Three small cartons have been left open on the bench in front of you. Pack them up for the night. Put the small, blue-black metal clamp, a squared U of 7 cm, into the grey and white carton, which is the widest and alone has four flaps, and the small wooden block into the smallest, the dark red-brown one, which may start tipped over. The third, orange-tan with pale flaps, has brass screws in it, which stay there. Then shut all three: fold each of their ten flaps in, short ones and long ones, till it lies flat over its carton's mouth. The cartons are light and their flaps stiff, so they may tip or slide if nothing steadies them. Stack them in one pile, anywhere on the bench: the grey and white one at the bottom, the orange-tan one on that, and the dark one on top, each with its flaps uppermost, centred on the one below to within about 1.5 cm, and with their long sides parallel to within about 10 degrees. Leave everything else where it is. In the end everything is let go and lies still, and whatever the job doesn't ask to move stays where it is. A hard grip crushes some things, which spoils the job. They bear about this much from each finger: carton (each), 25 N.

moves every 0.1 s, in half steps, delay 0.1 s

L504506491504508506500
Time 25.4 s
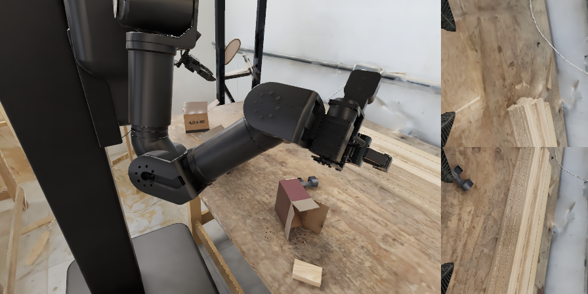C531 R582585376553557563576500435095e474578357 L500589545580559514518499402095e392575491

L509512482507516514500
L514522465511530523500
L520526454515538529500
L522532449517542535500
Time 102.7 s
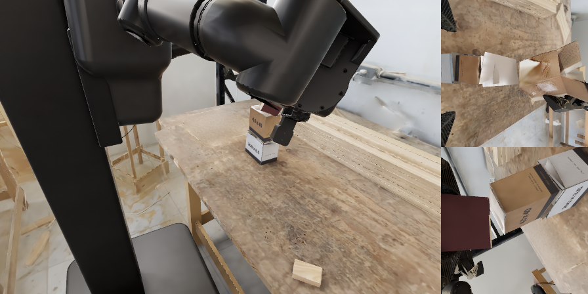C531 R545578457481537591406467494063e524519326 L531581502530553421408494461094e427552542

R497488563494454462500e550534568
R495492562493456463500
R492508549494464471500
R497510545498472477500
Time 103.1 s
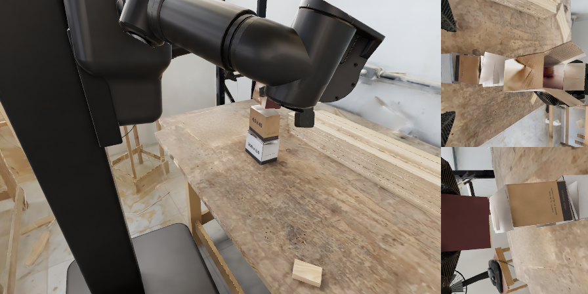C531 R545577467466549580406491466063e533524337 L531581502530553421408494461094e428552542

R494534522496484489500 L508500477
R495546511499494497500 L519500456
R496546503 L520502443
R494540499 L518502447
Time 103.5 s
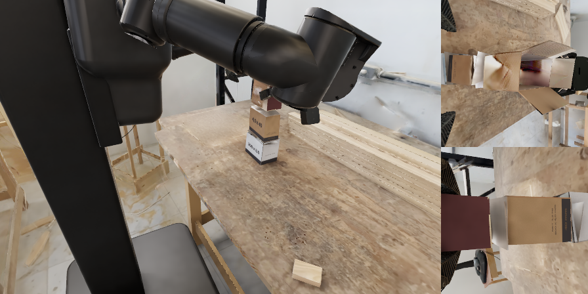C531 R545584470463551578409496460063e536526343 L534581495531553421408494460094e429553540

R496520503 L510500469
R497510501 L502500490
R497506501
R498506499
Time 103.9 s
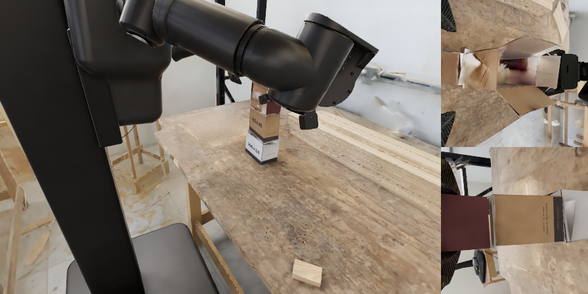C531 R545586470463551578409495460063e536528344 L535581491530553421408494461094e431554539

R498506499
R498506499
R496506500
R498506499
R498504499
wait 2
L503504495490500498500
L506506487483500494500
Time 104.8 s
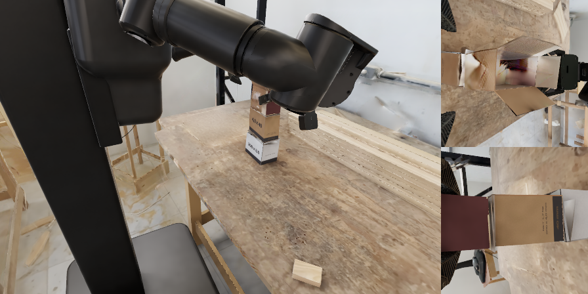C531 R544586470463551578409495459063e536528344 L536581491531551420408494461094e431556538

L512516470476498491500
L518520458473498487500
L518522447483498494500
L521516446
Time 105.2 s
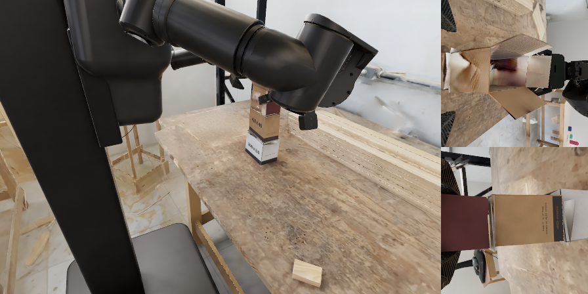C531 R544586470463551578409495459063e536528344 L539585484535537414408494460094e431561533

L518504447
L517500450
L515498459
L514498460
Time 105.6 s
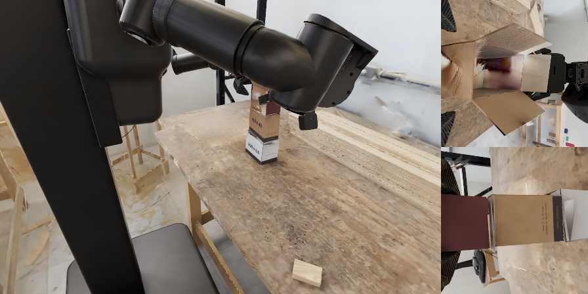C531 R544586470463551578409495459063e536528344 L543586474535536414408494460094e434564530

R500502500498500499519 L508498477500502500494
R500502500498500499519 L501498489500502500494
R499494502502500501516 L500498500500500500488
R500488504503500499507 L501500498500500500488
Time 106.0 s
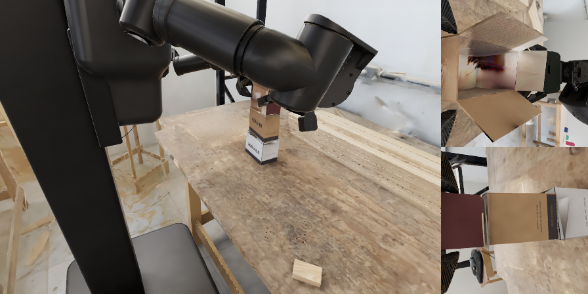C531 R544588470463552577409495459080e536528344 L544585472534536413408494461088e436564529

R502492501 L501500498500500500488
R504496500 L501500498500500500488
R504496500 L500500500500500500488
R504498500 L498500499500500500488
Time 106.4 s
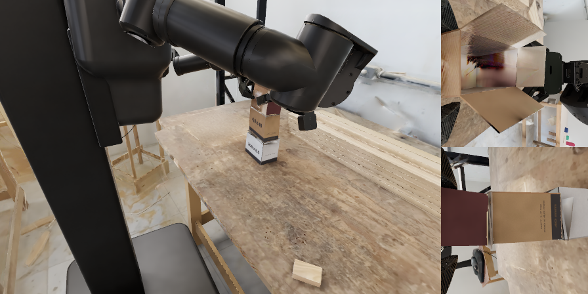C531 R544587470463552577409495459082e536528344 L544586472534537414408494461073e436564529

L500500500500500500488
L500500500500500500488
L500500500500500500488
L500500500500500500488
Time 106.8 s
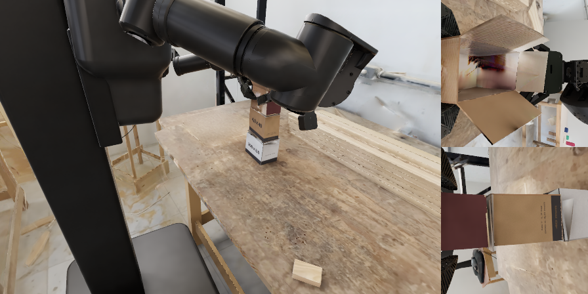C531 R544587470463552577409495460082e536528344 L544586471534537414408494461064e436564528

L500500500500500500494
L500500500500500500494
L500500500500500500494
L500500500500500500504
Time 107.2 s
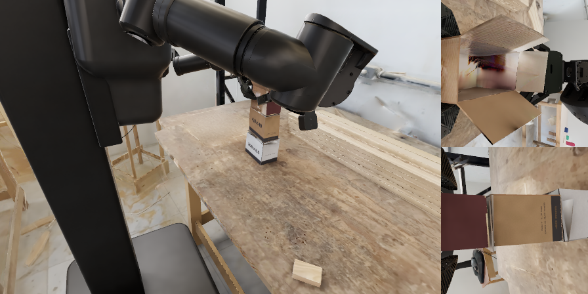C531 R544587470463552577409495460082e535527343 L544586471534537414408494461064e436564528

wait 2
R508490477
R519482456
R526480435502504501500
R526480426502506501500
R517508413509520500500
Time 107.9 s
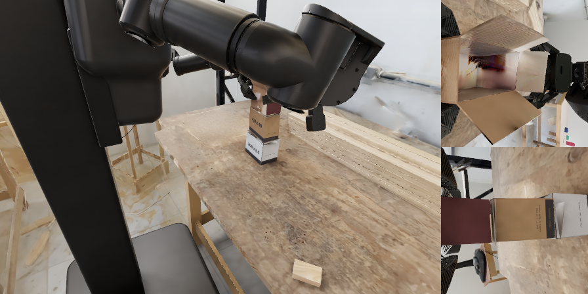C531 R549583459464551578408496461082e531524335 L544586471534537414408494461064e436564528

R505530410516534499500
R490564385516546503500
R486574371520552505500
R481582363515556509494
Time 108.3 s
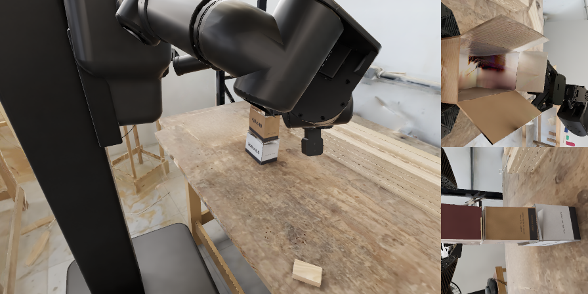C531 R552587441492536593401504490082e519519321 L544586471534537414408494461064e436564528

R480586364512558512494
R480578373512558512492
R478578379509558513495
R477574385507558514495
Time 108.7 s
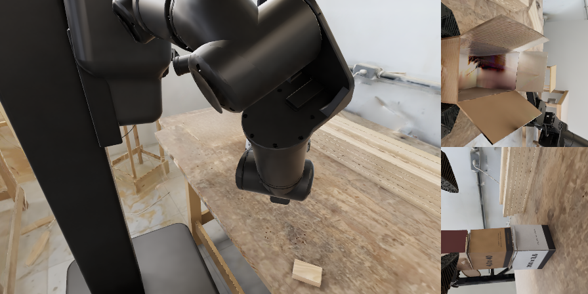C531 R552599416532525591406499533074e510518315 L544586471534537414408494461064e436564528

R475570393506558516500
R477568399505558518500
R478566401502556519500
R476564405500556520500
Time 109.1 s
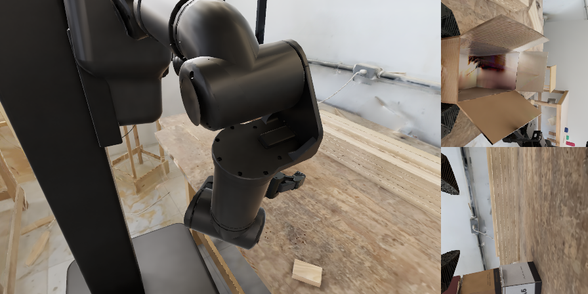C531 R552610394566526571429489570072e507526315 L544586471534537414408494461064e436564528

R477560407498558519500
R477556412496558518500
R478554415495556520500
R484550417495556520495e474526499
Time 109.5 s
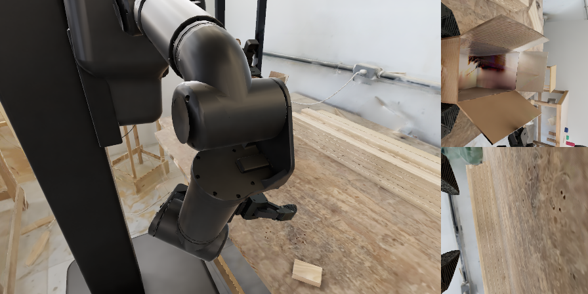C531 R550620374586536537466486593072e504533316 L544586471534537414408494461064e436564528

R484550417492556521495e476522500
R480550415490558522500
R481548418488556521500
R487542430491552520500
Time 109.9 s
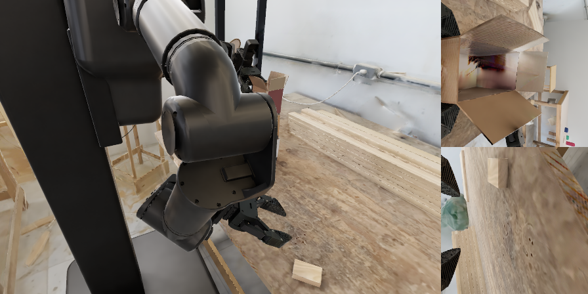C531 R549630355587549496509492599067e501537316 L544586471534537414408494461064e436564528

R489538435491548520500
R493528455493536514500
R497518470496526509500
R495512487497514505500
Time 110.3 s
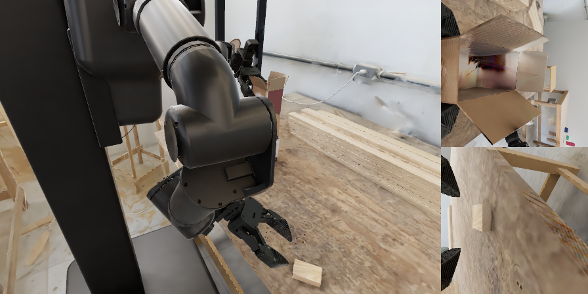C531 R547636343577557470536500593067e501539318 L544586471534537414408494461064e436564528

R497506501
R496504505
R496502503
R496502503
R496502503
R496502503
hold
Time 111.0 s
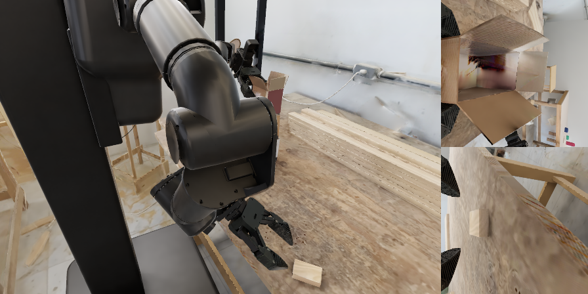C531 R547636343576557469538501593067e502539318 L544586471534537414408494461064e436564528

hold
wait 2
R505512498
R511524496
R516528494
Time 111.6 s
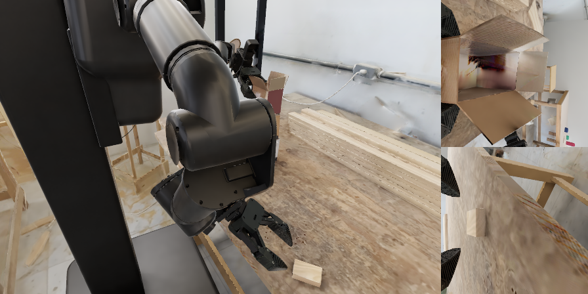C531 R548639343575558469538501593067e501541319 L544586471534537414408494461064e436564528

R515526496
R513526495
R513526495
R508516497
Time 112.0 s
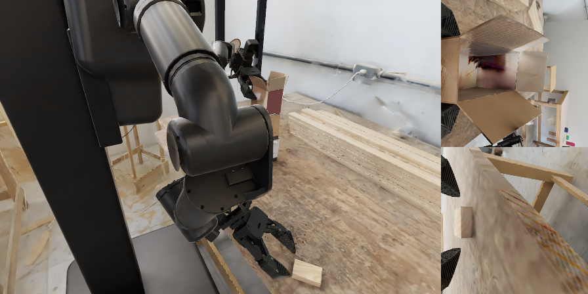C531 R550644342575558469538501593067e501544320 L544586471534537414408494461064e436564528

R504504500
hold
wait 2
R504502497
R505506498
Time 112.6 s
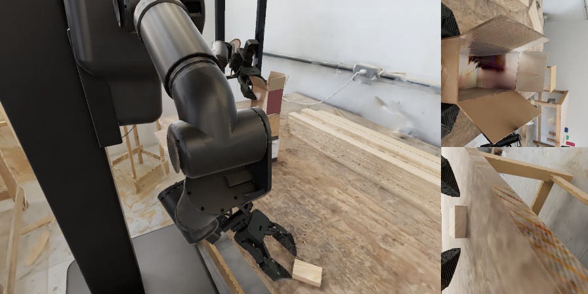C531 R551645342575558469538501593067e501545321 L544586471534537414408494461064e436564528

R503504499501500498460
R500502500501500498460
R498500499500500500460
R498500499500500500460
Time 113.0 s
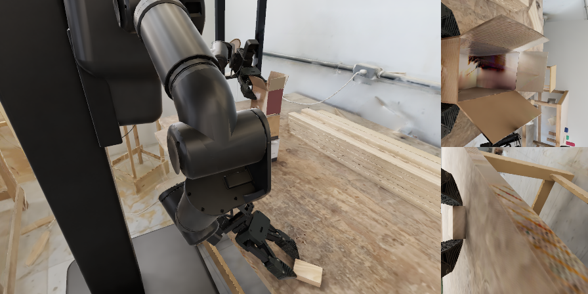C531 R551645341576557469538500592043e501545321 L544586471534537414408494461064e436564528

R498500499500500500460
R498500499499500502460
R498478499
R498458499
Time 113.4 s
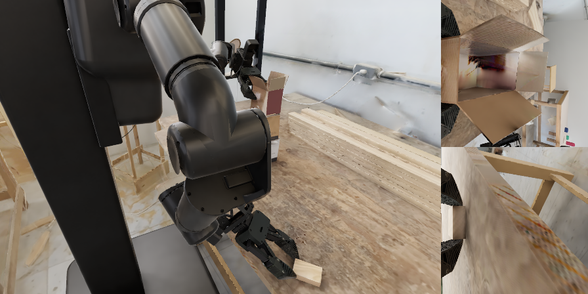C531 R551644342575558469538500592043e501544320 L544586471534537414408494461064e436564528

R504448497
R504452497
R504470497
R502490496
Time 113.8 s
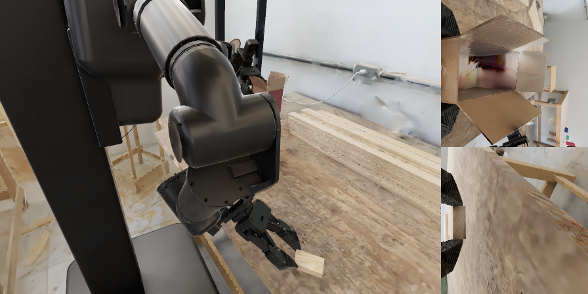C531 R551636342575558469538500592043e503538318 L544586471534537414408494461064e436564528

hold
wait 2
R501486521499498506490
R501474540498496513490
R505452573500494522490
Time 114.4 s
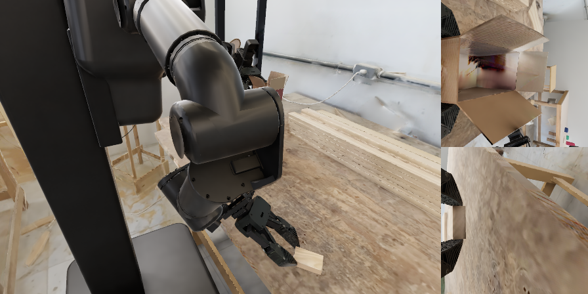C531 R550634345573561469537503593043e505534317 L544586471534537414408494461064e436564528

R507438594500492529490
R515420613502490528490
R516416616502490529490
R517408614503486526490
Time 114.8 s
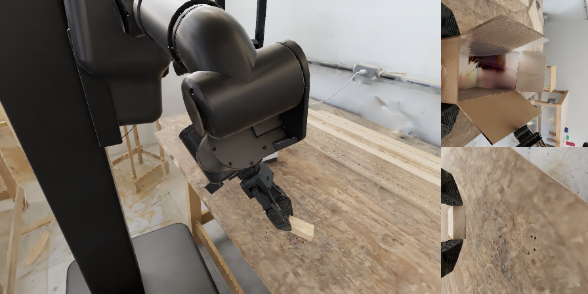C531 R548623364557577471529514595043e510524316 L544586471534537414408494461064e436564528

R520400613506482520490
R515396604506482516490
R518390603507480514490
R515388600507478512490
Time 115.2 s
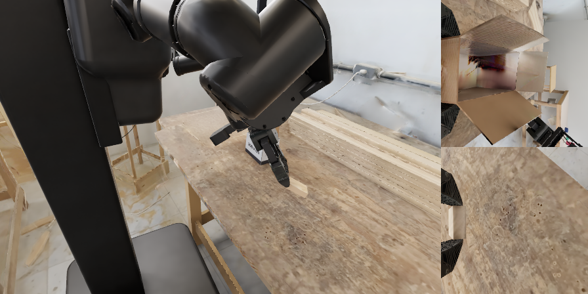C531 R548605384545587479514517598043e515518318 L544586471534537414408494461064e436564528

R517384599509476509490
R514384597510476507490
R515380595509476504490
R513380595511474505490
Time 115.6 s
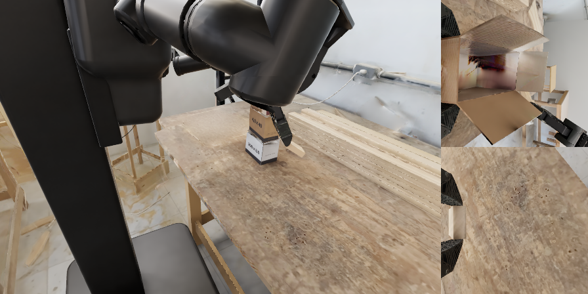C531 R548584401539592489496514599043e522517323 L544586471534537414408494461064e436564528

R513382595511474505490
R510386596510478507490
R507390603509478509490
R504396608506478510490
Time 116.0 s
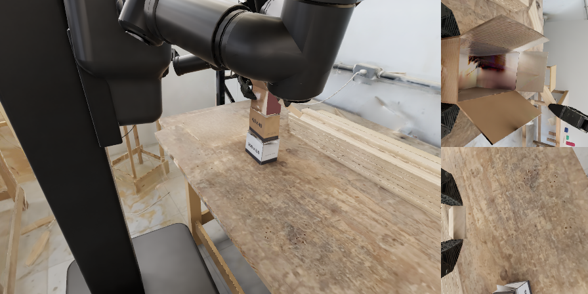C531 R547564419530595499479507598043e533515336 L544586471534537414408494461064e436564528

R505398611505478509490
R497414618500480513490
R492430625499484517490
R486458633492488521490
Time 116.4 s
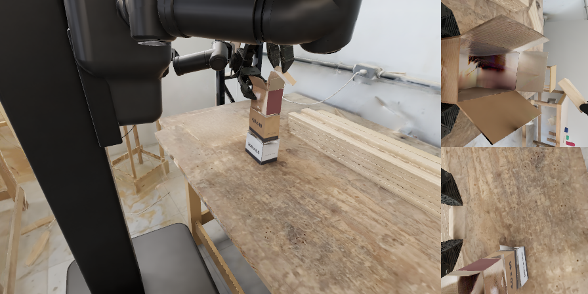C531 R546548441518598503466504594043e544504358 L544586471534537414408494461064e436564528

R481478635489492524490e522446654
R477494628486494524490e508456652
R479498620485496522490
R482502593488498516490
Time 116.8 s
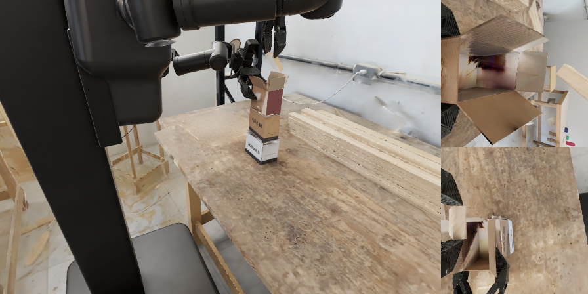C531 R543545466501600494462505592043e547496383 L544586471534537414408494461064e436564528

R484502567492498512490
R494500532497498505490e488478539
R497500512e494484513
hold
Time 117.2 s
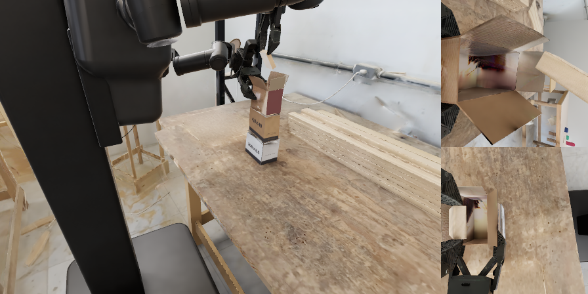C531 R541546474495600491461506592043e545493396 L544586471534537414408494461064e436564528

hold
hold
R501520498
R501542498
R503566495
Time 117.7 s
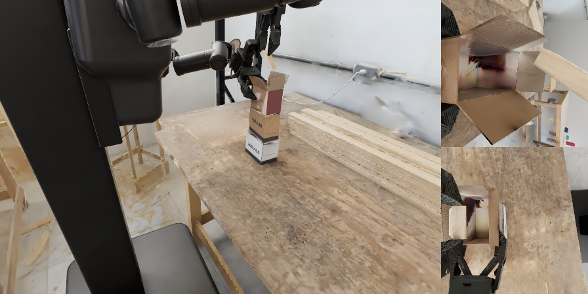C531 R541549474496600492461506592043e545493396 L544586471534537414408494461064e436564528

R503574493e501494494
R501570489e499484493
R509556486
R506548492
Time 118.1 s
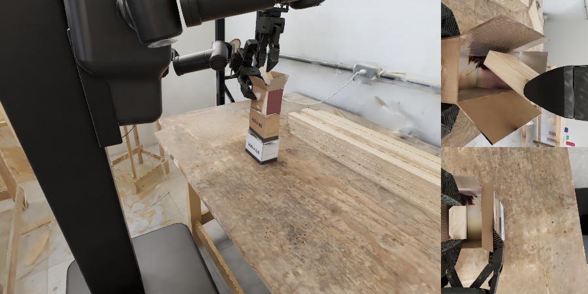C531 R542562474496600492461506592043e546494395 L544586471534537414408494461064e436564528

R501548494
R500548496e498500504
R498548495e498498504
R503542493
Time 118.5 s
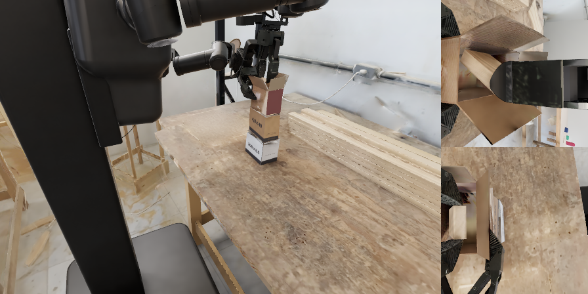C531 R542572473495600492461506592043e546496395 L544586471534537414408494461064e436564528

R502540496
R497526496499500502514
R496512498499500502508
R497502501500500500507
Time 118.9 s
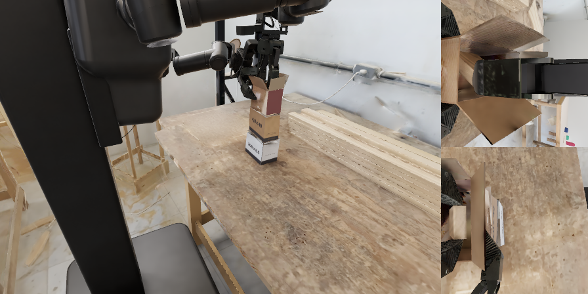C531 R542577472496600491461506592048e546497395 L544586471534537414408494461064e436564528

hold
hold
hold
hold
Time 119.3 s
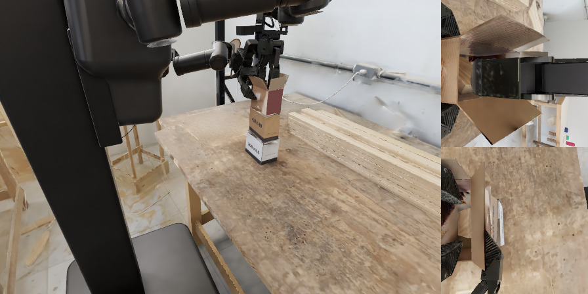C531 R542577472496600491461506592050e546496395 L544586471534537414408494461064e436564528

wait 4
R499476502
R499450502
R501412507
R503388508
R508390502505514504494
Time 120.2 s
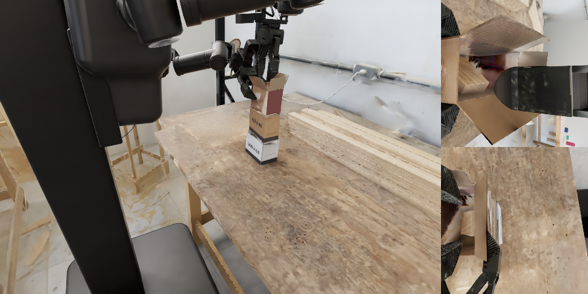C531 R541563472495599490461507592050e545491394 L544586471534537414408494461064e436564528

R511404492508526511494e492440465
R519430474511542519486e497452437
R528444464513552519489
R526466459511554523482
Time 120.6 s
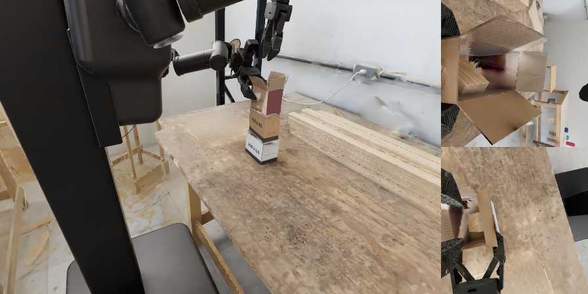C531 R543548470481598501487496599038e544484385 L544586471534537414408494461064e436564528

R523476460513554524487
R521490459513554524482
R522496457513554524487
R520506458512554526485
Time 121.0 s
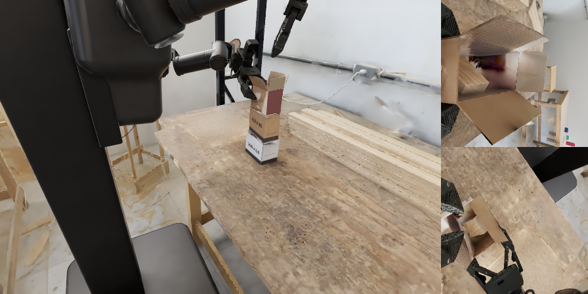C531 R546545463468592520526488596019e544485367 L544586471534537414408494461064e436564528

R520510458514552527490
R518518458514552527491
R518526458512554526495
R518538458512554526492
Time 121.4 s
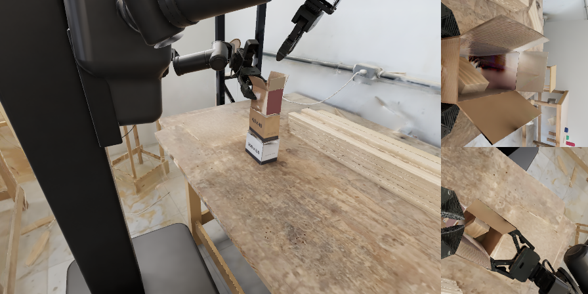C531 R550548457464583542562488578005e540490350 L544586471534537414408494461064e436564528

R518546458512554526495
R514550460510546525500
R512546466508538521500
R508540473508532517500
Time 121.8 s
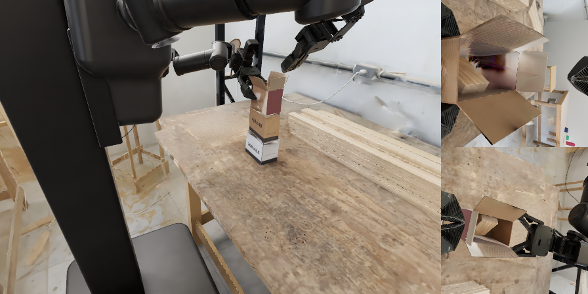C531 R553557450468573560585494552000e534497337 L544586471534537414408494461064e436564528

R506536478507526514500
R495530502504518511500
R486528524501510507500
R474514545
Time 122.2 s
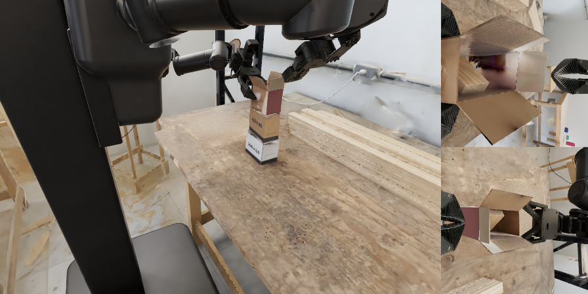C531 R553563451472569567592498539000e533500334 L544586471534537414408494461064e436564528

R473506553
R470502559
R471506561
R475522548e522516537
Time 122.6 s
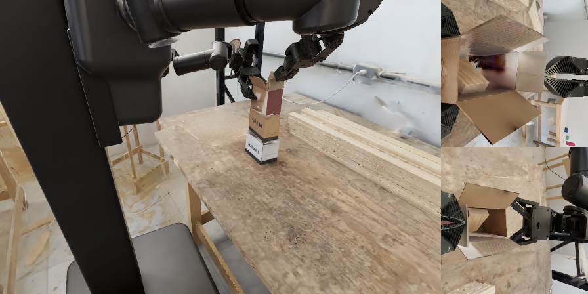C531 R548564462472569567592499539000e537500340 L544586471534537414408494461064e436564528

R481534535e518524528
R489534519
R493528510
R500514504
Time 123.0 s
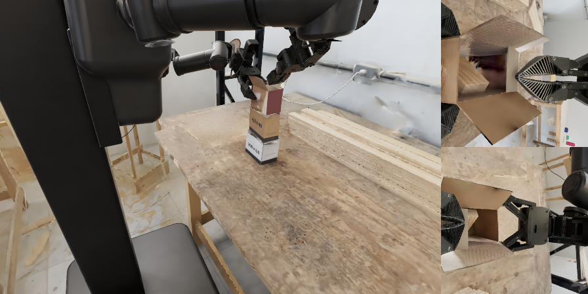C531 R546570467472569567592499540000e540502345 L544586471534537414408494461064e436564528

R500508500
R505488485
R509474471
R515474450
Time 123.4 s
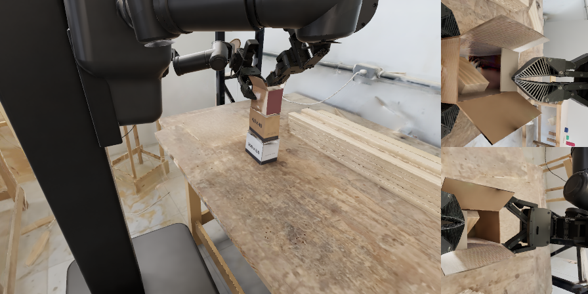C531 R545569465471569566592500540000e538503342 L544586471534537414408494461064e436564528

R516480434
R493498439
R470510451
R447522462
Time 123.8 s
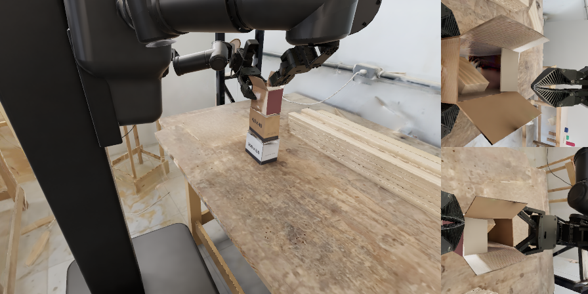C531 R544568454471569566592499540000e533503334 L544586471534537414408494461064e436564528

R440530467
R449528496
R464522520
R475504535
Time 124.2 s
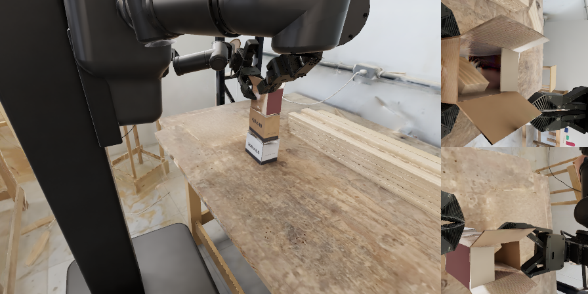C531 R535572453473569567592499539000e530504330 L544586471534537414408494461064e436564528

R481492535
R502464529
R518444522
R544444525
